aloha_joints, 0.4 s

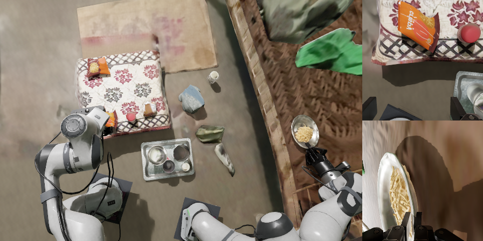R joints -33 14 -19 -112 69 118 -15, 539 -667 392, 73 32 -60, -62 -7 -78, 10. L joints 31 -50 -15 -157 -12 107 -5, 287 345 401, -1 0 -100, 48 -88 0, 88. Camera 289 115 1386, 17 -10 -98, 28 -95 15
[0.536, -0.870, -0.262, -2.741, -0.204, 1.873, -0.085, 1.00, -0.582, 0.249, -0.334, -1.954, 1.197, 2.062, -0.261, 0.11]

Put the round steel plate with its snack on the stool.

[0.536, -0.870, -0.262, -2.741, -0.204, 1.873, -0.085, 1.00, -0.579, 0.235, -0.341, -1.939, 1.172, 2.043, -0.234, 0.00]
